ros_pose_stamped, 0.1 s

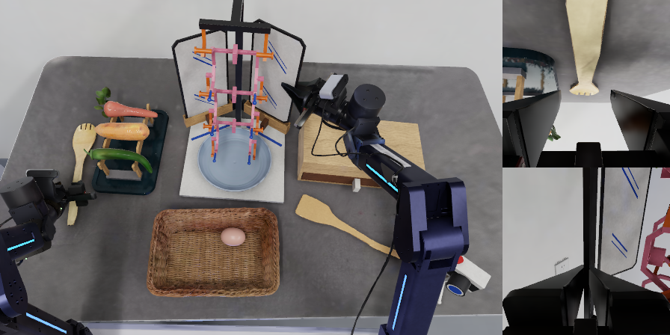R 544 -89 247, 53 85 1, -85 53 0, 4. L 377 429 47, 78 9 -62, -12 99 0, 46. Camera -3 5 860, 48 -3 -88, 2 -100 4
right_pose: {position: {x: 0.5440, y: -0.0890, z: 0.2473}, orientation: {x: -0.342, y: 0.614, z: 0.344, w: 0.623}}
right_gripper: {position: 0.0040}
left_pose: {position: {x: 0.3772, y: 0.4289, z: 0.0466}, orientation: {x: -0.053, y: 0.898, z: 0.023, w: 0.436}}
left_gripper: {position: 0.0457}

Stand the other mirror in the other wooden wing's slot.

right_pose: {position: {x: 0.5430, y: -0.0880, z: 0.2378}, orientation: {x: -0.341, y: 0.615, z: 0.346, w: 0.621}}
right_gripper: {position: 0.0000}
left_pose: {position: {x: 0.3774, y: 0.4289, z: 0.0465}, orientation: {x: -0.054, y: 0.898, z: 0.023, w: 0.437}}
left_gripper: {position: 0.0463}
